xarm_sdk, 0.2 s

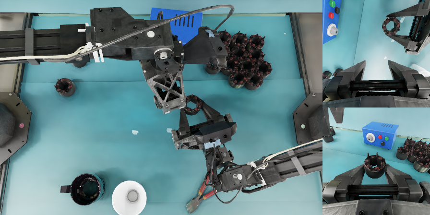R 50 -77 67, 93 28 -24, 29 -96 0, 44. L 66 3 156, 0 0 -100, -94 -34 0, 56. Camera -129 3 677, 28 0 -96, 0 -100 0
right.set_servo_cartesian([50.3, -77.4, 66.8, 179.1, -75.9, 17.9])
right.set_gripper_position(581)
left.set_servo_cartesian([66.1, 3.1, 155.6, -179.8, 0.0, -69.9])
left.set_gripper_position(744)

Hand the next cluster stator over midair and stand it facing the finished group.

right.set_servo_cartesian([56.1, -108.6, 58.2, 178.8, -75.4, 10.4])
right.set_gripper_position(259)
left.set_servo_cartesian([65.9, 39.7, 167.1, -179.8, -0.6, -70.0])
left.set_gripper_position(850)
